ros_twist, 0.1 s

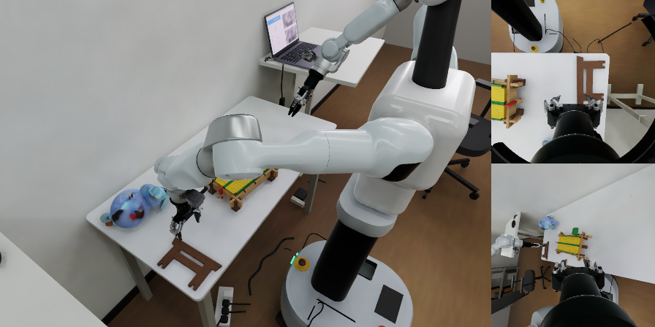R 423 -189 281, 21 61 -77, 7 -79 -61, 57. L 509 389 81, 3 -2 -100, 1 100 -2, 82. Camera -2 800 962, 41 -62 -67, -84 -55 0

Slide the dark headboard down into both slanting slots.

right_twist: {linear: {x: 0.003, y: 0.003, z: 0.004}, angular: {x: 0.00, y: 0.00, z: 0.00}}
right_gripper: {position: 0.058}
left_twist: {linear: {x: -0.012, y: 0.065, z: -0.021}, angular: {x: 0.03, y: 0.00, z: -0.01}}
left_gripper: {position: 0.083}
